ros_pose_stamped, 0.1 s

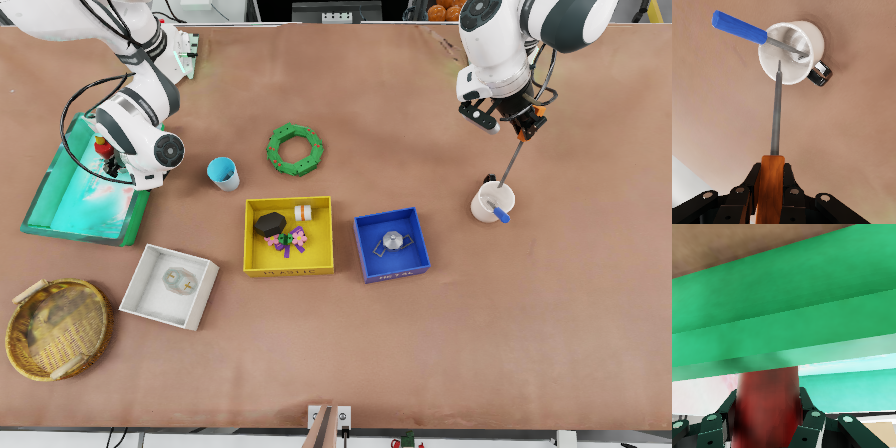R 331 -581 79, -31 -72 -62, 91 -40 1, 53. L 374 438 254, 12 52 -84, -78 -47 -40, 21. Camera 860 33 1039, -32 -1 -95, 0 100 -1
right_pose: {position: {x: 0.3310, y: -0.5808, z: 0.0793}, orientation: {x: 0.755, y: 0.490, z: -0.364, w: 0.240}}
right_gripper: {position: 0.0533}
left_pose: {position: {x: 0.3739, y: 0.4380, z: 0.2545}, orientation: {x: -0.856, y: 0.435, z: 0.069, w: 0.271}}
left_gripper: {position: 0.0213}

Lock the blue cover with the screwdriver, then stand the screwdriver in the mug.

right_pose: {position: {x: 0.3331, y: -0.5732, z: 0.0871}, orientation: {x: 0.754, y: 0.493, z: -0.365, w: 0.235}}
right_gripper: {position: 0.0781}
left_pose: {position: {x: 0.3778, y: 0.4345, z: 0.2281}, orientation: {x: -0.856, y: 0.434, z: 0.071, w: 0.272}}
left_gripper: {position: 0.0000}
